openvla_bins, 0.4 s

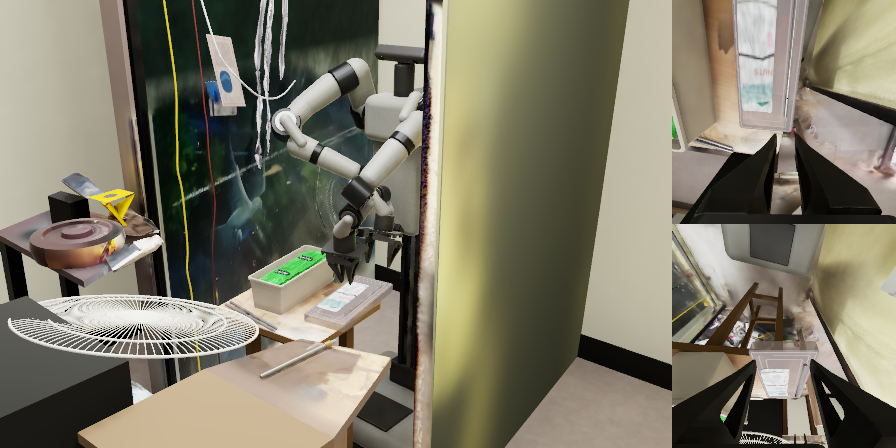R 122 106 1995, -14 99 10, 87 17 -47, 65. L 26 137 1743, 5 88 47, 90 16 -40, 21. Camera 853, 0 -94 -34

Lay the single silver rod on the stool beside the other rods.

129 128 129 128 128 128 186 132 145 140 132 138 130 64
